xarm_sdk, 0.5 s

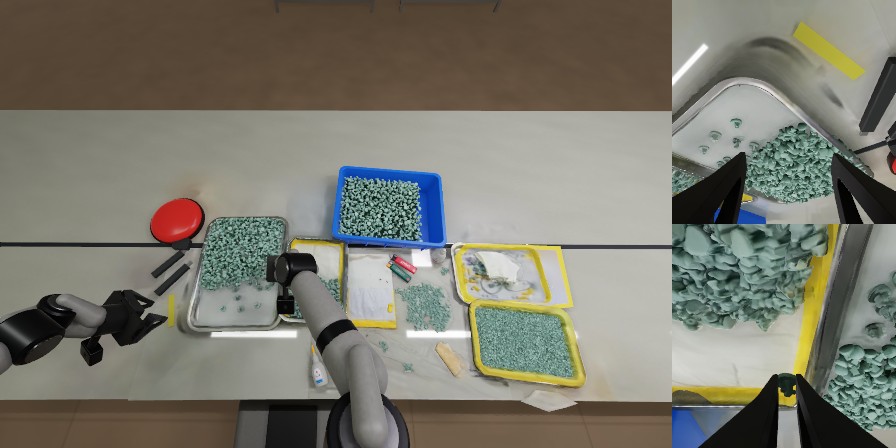R 561 -50 65, 30 2 -95, -1 100 2, 11. L 432 260 124, 26 -22 -94, 65 76 0, 54. Camera 338 -176 791, 45 0 -89, 1 -100 0
right.set_servo_cartesian([560.9, -49.9, 64.6, 179.0, 17.7, -179.7])
right.set_gripper_position(106)
left.set_servo_cartesian([431.6, 260.3, 124.5, 179.8, 19.9, 139.8])
left.set_gripper_position(507)

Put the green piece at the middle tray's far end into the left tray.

right.set_servo_cartesian([561.8, -54.3, 65.2, 179.6, 18.0, -179.9])
right.set_gripper_position(66)
left.set_gripper_position(516)
